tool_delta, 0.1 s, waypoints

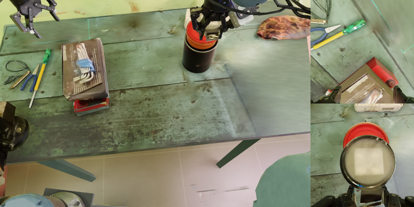R 146 506 468, 0 100 1, 100 0 0, 50. L -399 573 577, 29 94 -18, 52 0 85, 88. Camera 760, -4 90 43, 100 4 0

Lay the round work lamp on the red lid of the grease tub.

R519500510500500501460 L499500500500500501499
